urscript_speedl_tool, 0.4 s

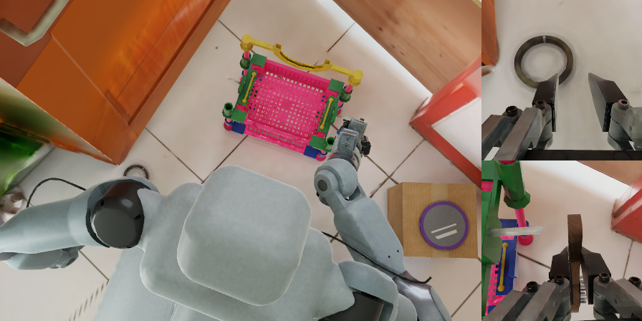R 319 1573 334, 35 76 55, 93 -21 -31, 10. L -320 1735 175, 47 71 53, 75 0 -66, 27. Camera 1792, 0 99 16, 100 0 0

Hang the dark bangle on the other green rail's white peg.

speedl(in_tool([0.000, -0.011, 0.003, 0.00, 0.00, 0.00]), a=5) # right
rq_move(255) # right
speedl(in_tool([0.000, -0.002, 0.000, 0.01, 0.00, 0.00]), a=5) # left
rq_move(185) # left
